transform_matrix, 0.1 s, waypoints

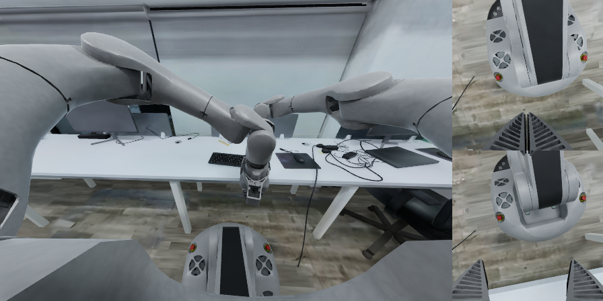R 289 -121 92, -10 2 -99, 23 97 0, 119. L 118 -80 91, 17 -4 -98, 23 97 0, 3. Base. Camera -238 25 557, 86 0 -51, 0 -100 0
right matrix: -0.966 0.234 -0.105 0.289 0.233 0.972 0.021 -0.121 0.107 -0.004 -0.994 0.092; gripper: 0.119
left matrix: -0.958 0.231 0.167 0.118 0.227 0.973 -0.043 -0.080 -0.173 -0.003 -0.985 0.091; gripper: 0.003
base: 0.000 0.000 0.000

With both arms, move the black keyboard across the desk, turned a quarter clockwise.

right matrix: -0.966 0.238 -0.103 0.290 0.237 0.971 0.023 -0.121 0.106 -0.002 -0.994 0.092
left matrix: -0.959 0.228 0.170 0.118 0.225 0.974 -0.040 -0.080 -0.175 0.000 -0.985 0.091; gripper: 0.004
base: 0.010 0.000 0.001
